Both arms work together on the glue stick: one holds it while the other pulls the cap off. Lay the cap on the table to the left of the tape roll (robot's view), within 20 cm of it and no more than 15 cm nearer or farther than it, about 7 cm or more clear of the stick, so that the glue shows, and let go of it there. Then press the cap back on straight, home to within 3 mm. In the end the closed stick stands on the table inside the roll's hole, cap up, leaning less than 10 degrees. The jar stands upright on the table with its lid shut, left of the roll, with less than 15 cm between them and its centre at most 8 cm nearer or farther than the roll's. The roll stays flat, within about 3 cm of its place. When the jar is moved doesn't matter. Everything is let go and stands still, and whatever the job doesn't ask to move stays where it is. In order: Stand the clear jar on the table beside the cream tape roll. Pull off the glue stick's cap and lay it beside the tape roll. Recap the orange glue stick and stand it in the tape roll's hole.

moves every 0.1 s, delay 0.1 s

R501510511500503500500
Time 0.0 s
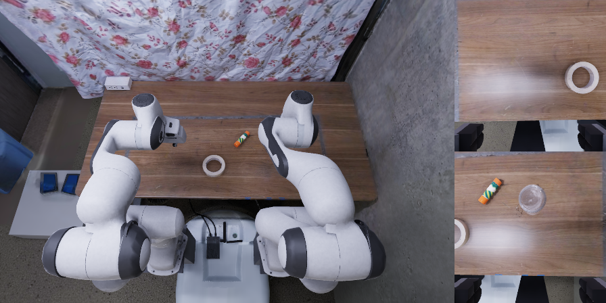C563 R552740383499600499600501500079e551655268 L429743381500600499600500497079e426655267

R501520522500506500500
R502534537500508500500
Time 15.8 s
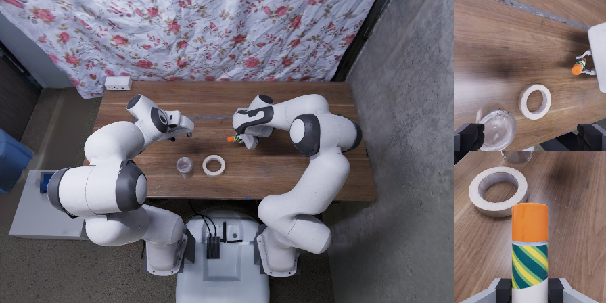C563 R508796418460591485464500593026e568669351 L447761400548588498588452499078e422649303

R491492487497515514500 L550511514501499489500
R492492486498515515500 L549512514501499489500
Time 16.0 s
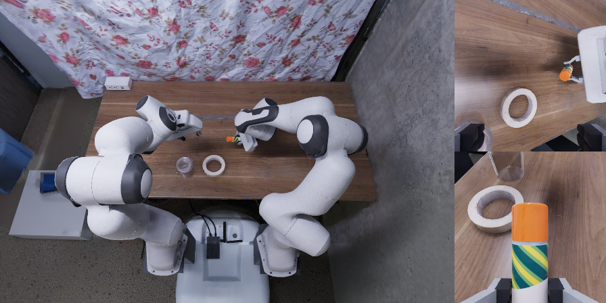C563 R506794415450586487475500597026e573670349 L457763403555584499584445499078e424649308

R493493486498514513500 L547512513501500490500
R494494488499512512500 L546512513501500490500
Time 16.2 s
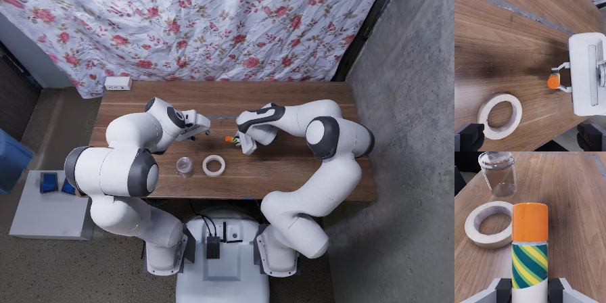C563 R505792413440580492486500599026e579671348 L467765405561579499579439499078e427650314

R494494491500511510500 L541512511500499492468
R494495491500510509500 L536514510500499493468
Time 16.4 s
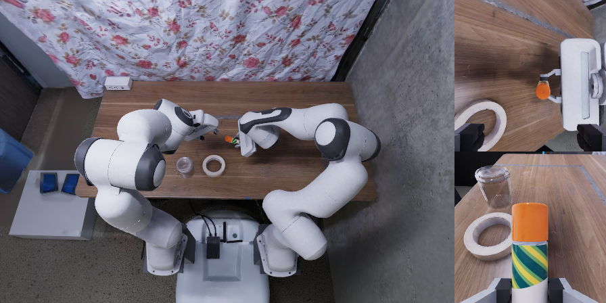C563 R504791411434575496494500600026e585673347 L477767407566575499575434499071e431651319

R498497494500505505500 L529513507501500495482
R499499498 L524513505501500497500
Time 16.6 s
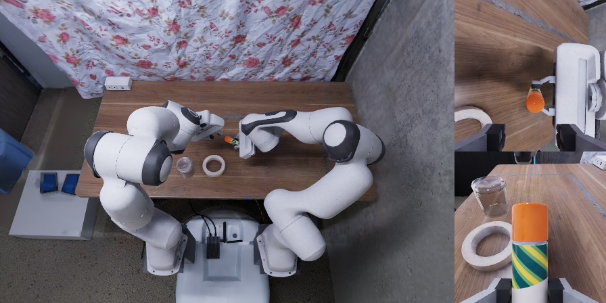C563 R503790409430571500501500600026e590676346 L484770408569572499572431500041e434653324

L516512503500500499506
L511510503
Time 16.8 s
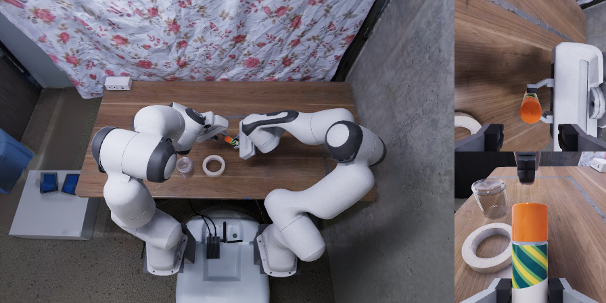C563 R503790409429570501501500600026e591677346 L488773409570571499571430500046e437654327

L505506502
L502502501
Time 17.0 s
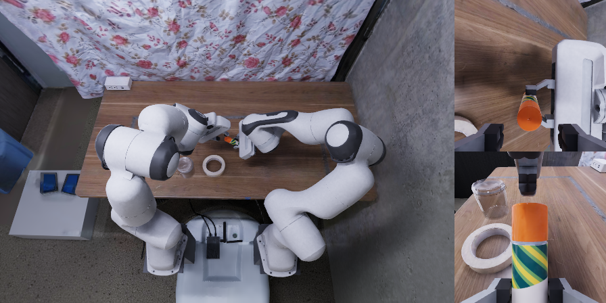C563 R502790409429570501501500600026e591677346 L490774409570571499571430500046e438655329

hold
hold
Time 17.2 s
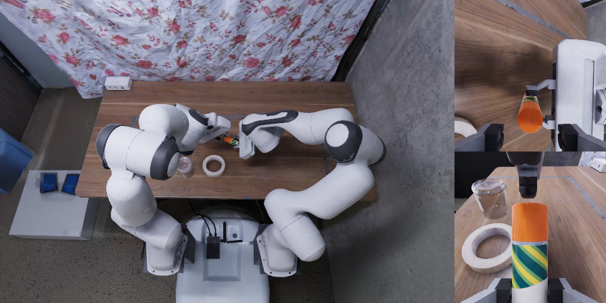C563 R503790409429570501501500600026e591677346 L490775409570571499571430500045e438655329

hold
R500500500500500500490 L503503501
L505505501
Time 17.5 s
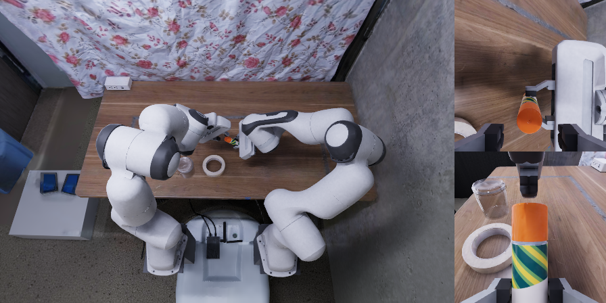C563 R503790409429571501501500600026e591676346 L490775409570571499571430500045e438655329

L508508502
L509509502
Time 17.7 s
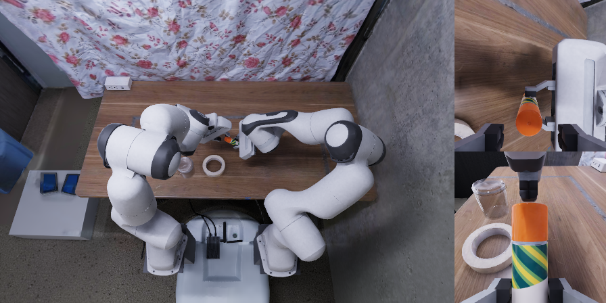C563 R503790409429571501501500600026e591676346 L491776409571571499571429500045e439655330

L510509501
L509509501
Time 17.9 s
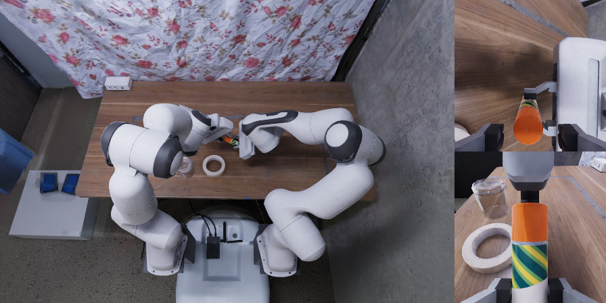C563 R503790409429571501501500600026e591676346 L493777409571571499571429500045e440656331

L507508501
L505507501
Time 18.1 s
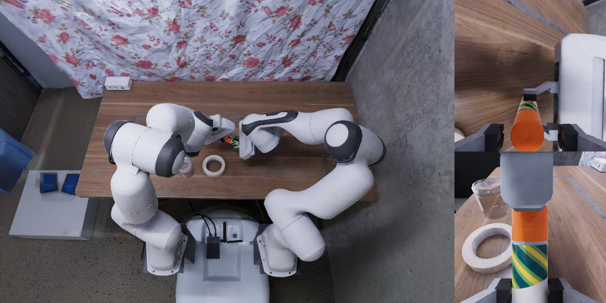C563 R503790409429571501501500600026e591676346 L495779409570571499571430500045e441657333

L503504501501499500491
L501501501501499500491
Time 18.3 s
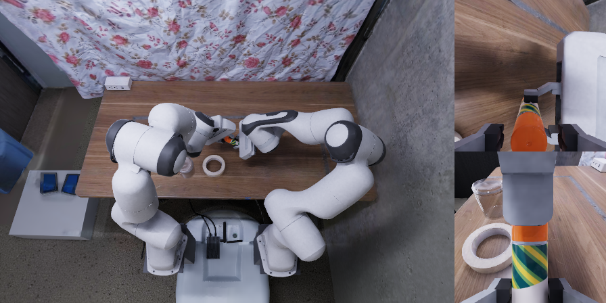C563 R503790409429571501501500600026e591676346 L496780409570571499571430500040e442657333

L500500500500500500483
L500500500500501500483
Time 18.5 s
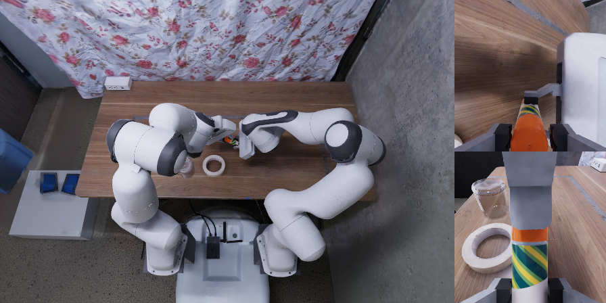C563 R503790409429571501501500600026e591676346 L496780409570571500571430500029e442657334

L500500500500501500483
L500500500500500500484
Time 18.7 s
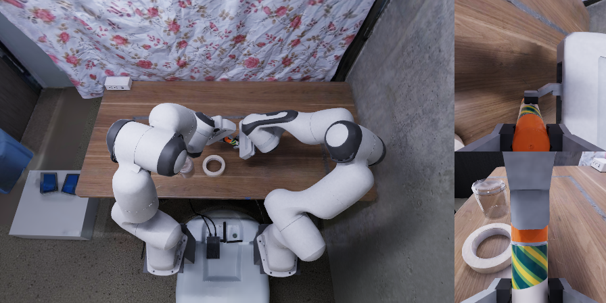C563 R503790409429571501501500600026e591676346 L496780409570571500571430499025e442657334

L500500500499500500491
L500500500499500500491
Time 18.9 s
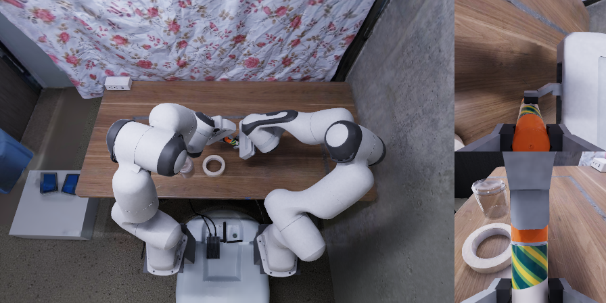C563 R503790409429571501501500600026e591676346 L496780409570571500571430499025e442657334

L500500500500500500491
hold
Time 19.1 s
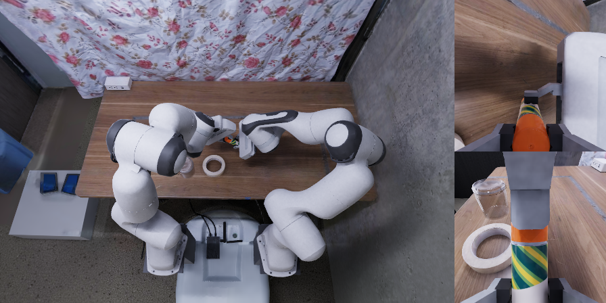C563 R502790409429570501501500600026e591676346 L496780409570571500571430500025e442657334

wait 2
L498498500
L496496500
L493493500
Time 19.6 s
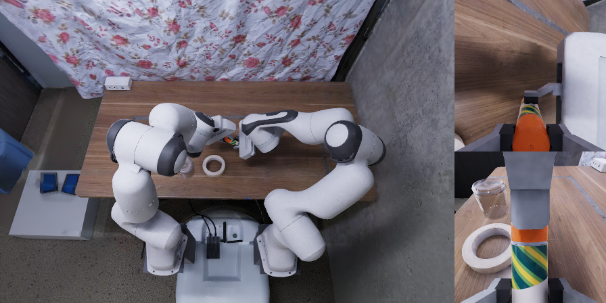C563 R502790409429570501501500600026e591676346 L496780409570571500571430500025e442657333

L491490500
R502502500 L489488500
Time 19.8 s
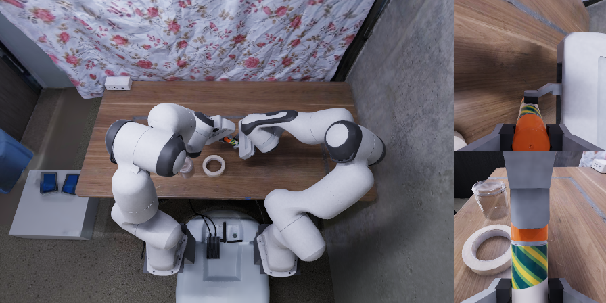C563 R502789409429570501500500600026e591676346 L495780409570571500571430499025e441657333

R504504500 L488487500
R507505500 L487486501
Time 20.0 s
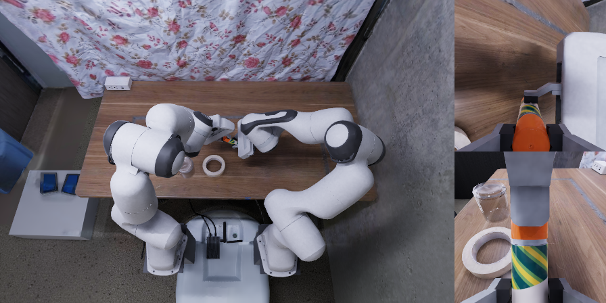C563 R501789409429570501501500600026e591676346 L493778409570571500571430500025e440656331

R504504500 L488487500
R498499500 L493494498
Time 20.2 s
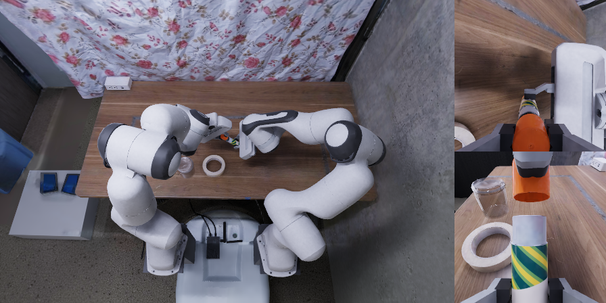C563 R503790409429571501501500600026e591676346 L491775410571571500571429499025e438655329

L495496499
L496497499
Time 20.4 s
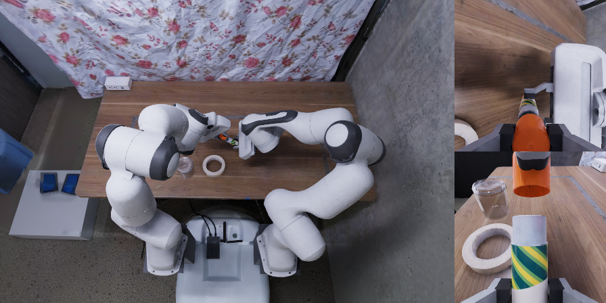C563 R502790409429571501501500600026e591676346 L490774410570571500571430499025e438654328

L497499499
hold
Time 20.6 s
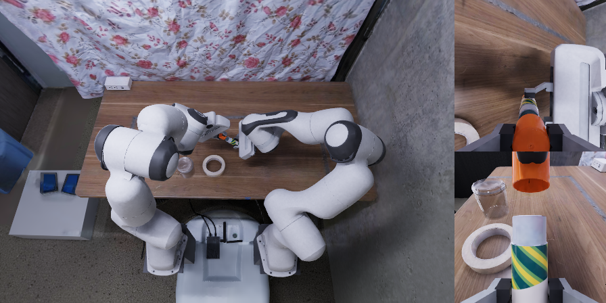C563 R502790409429571501501500600026e591676346 L489773410570571500571430499025e437654328

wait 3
L493496500
L486493500500500502490
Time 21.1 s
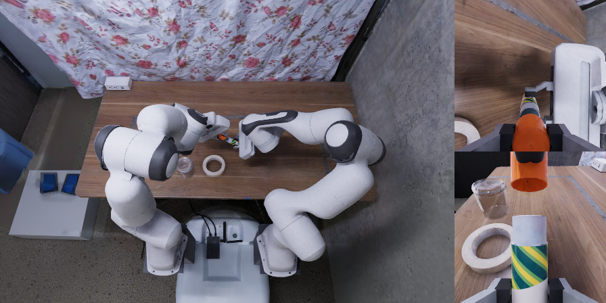C563 R502790409429571501501500600026e591677346 L489773409570571500571430500025e437654328

L475498501500500508490
L470505501499500513490
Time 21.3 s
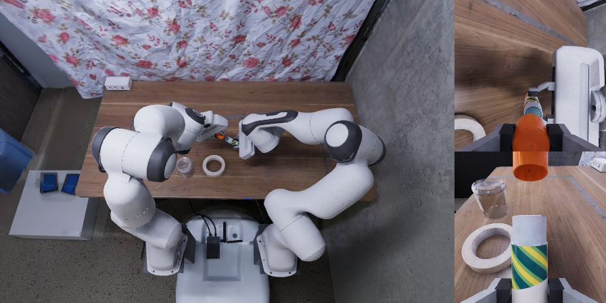C563 R502790409429571501501500600026e591677346 L485772410568573500573432499025e436653326

L466519503499500520490
L463526504500501523490
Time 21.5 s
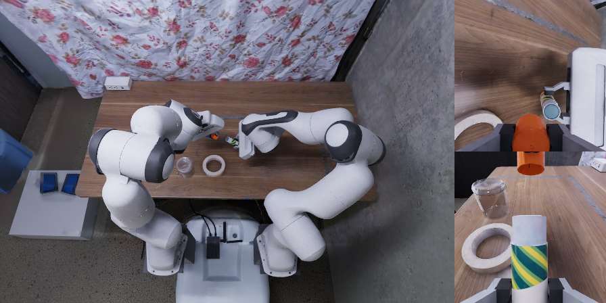C563 R502790409429570501501500600026e591677346 L478774410560580500580440500025e435653326

L461531504500500526490
L461531504500500526490
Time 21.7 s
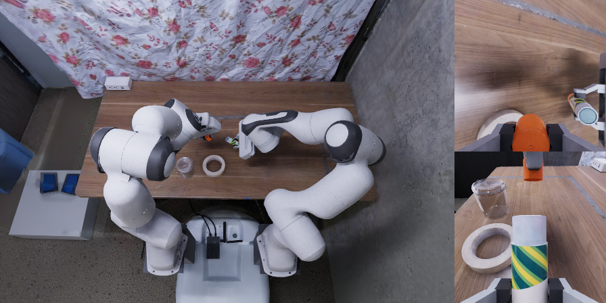C563 R502790409429570501501500600026e591677346 L470780411545589500589455499025e436654328

L462530504500500525490
L463530504500500524490
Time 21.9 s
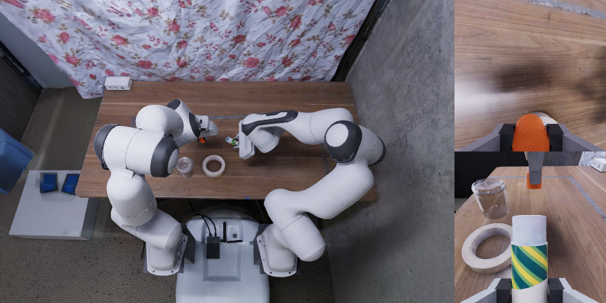C563 R502790409429570501501500600026e591677346 L462786412527596500596473499025e437655331

L468531504500500520490
L475532503500500516490
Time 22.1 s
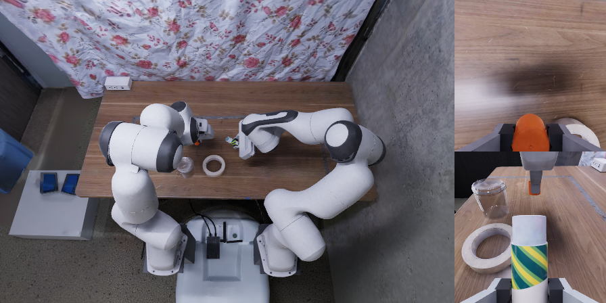C563 R502790409429570501501500600026e591677346 L454793412512599500599488499025e440658335

L483533502500500509490
L489533503500500504490
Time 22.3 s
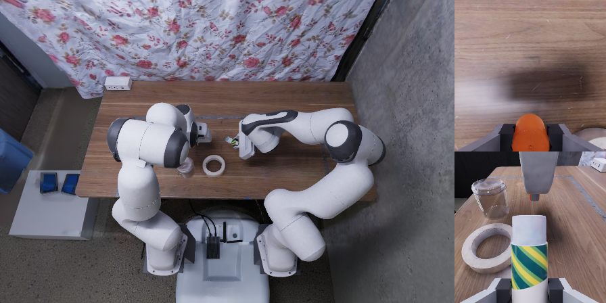C563 R502790409429570501501500600026e591677346 L449799412502600500600498499025e443661339

L494527503
L496523503
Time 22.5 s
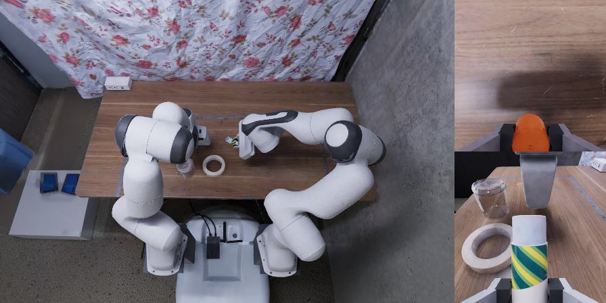C563 R502790409429570501501500600026e591677346 L447806412499600499600501499025e445664344

L499515502
L501512501
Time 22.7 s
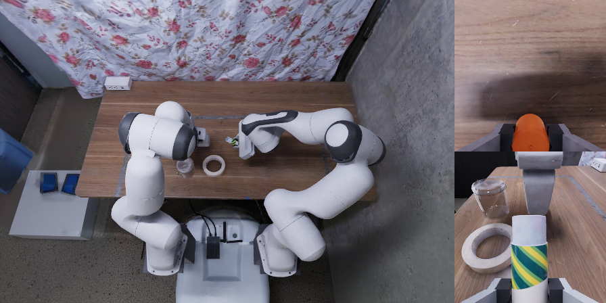C563 R502790409429570501501500600026e591677346 L447810413500600499600500499025e445667347

L501508501
L500507501
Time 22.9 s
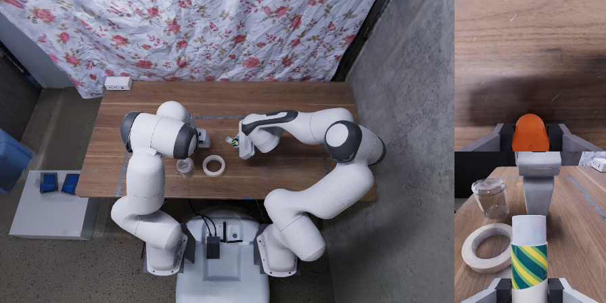C563 R502790409429570501501500600026e591677346 L447812413500600499600500499025e446668349

L500504501
L500502501
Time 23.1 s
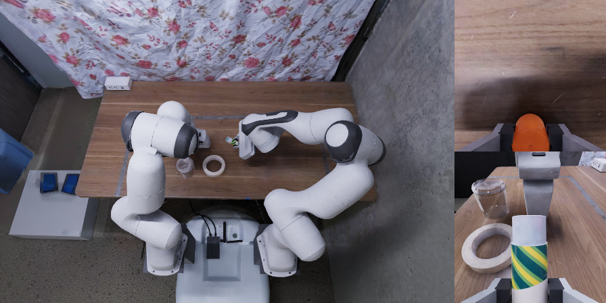C563 R502790409429570501501500600026e591677346 L447813413500600499600500499025e446668350

hold
hold
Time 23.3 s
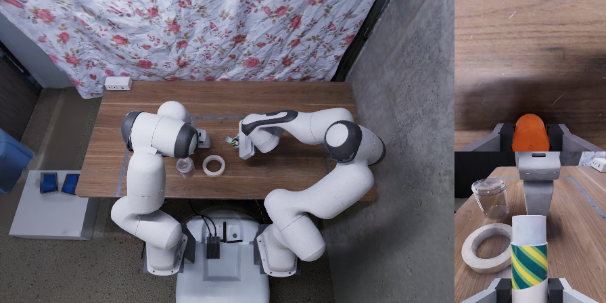C563 R502790409429570501501500600026e591677346 L447813413500600499600500499025e446669350

hold
L501501501501500500521
L500501501501500500521
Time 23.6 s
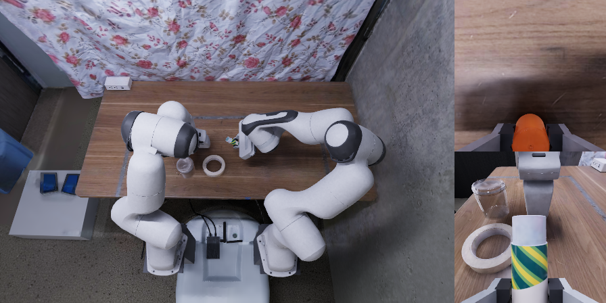C563 R502790409429570501501500600026e591677346 L447813413500600500600500499027e446669350

L500501500500500500518
hold
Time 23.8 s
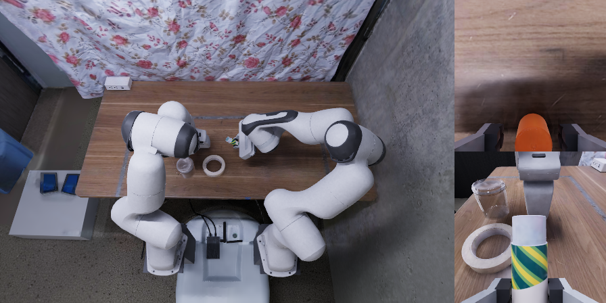C563 R502790409429570501501500600026e591677346 L447813413500600500600500499046e446669350

hold
hold
